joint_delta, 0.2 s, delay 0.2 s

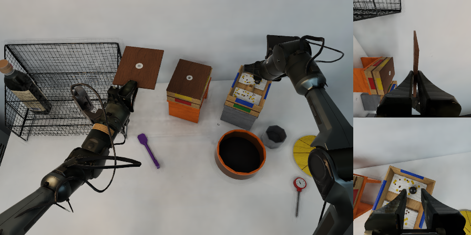R joints 5 114 -106 -8 58 15, 510 -278 195, 46 -7 -88, -14 -99 0, 27. L joints -24 86 -43 0 -39 -93, 417 110 284, 91 -41 -1, 1 0 100, 6. Camera 25 15 792, 50 -3 -87, -5 -100 0

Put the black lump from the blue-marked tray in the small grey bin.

R500513529495456507501 L500500500500500500494
